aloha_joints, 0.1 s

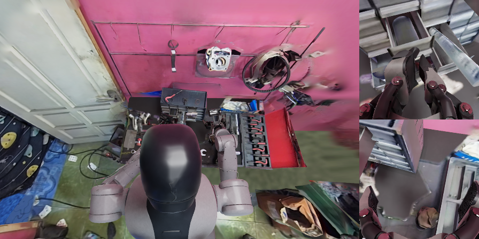R joints -88 -79 93 -126 -76 -3 64, 462 -248 189, 81 11 -57, 14 -99 0, 121. L joints 71 -73 -46 -98 71 17 -22, 491 -1 135, 83 -44 -34, -46 -89 0, 0. Camera -20 -27 1283, 41 -2 -91, -3 -100 0
[1.232, -1.267, -0.795, -1.713, 1.236, 0.293, -0.383, 0.00, -1.534, -1.375, 1.620, -2.201, -1.334, -0.049, 1.113, 1.00]

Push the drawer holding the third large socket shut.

[1.177, -1.302, -0.808, -1.638, 1.221, 0.267, -0.381, 0.00, -1.534, -1.375, 1.620, -2.201, -1.334, -0.049, 1.113, 1.00]
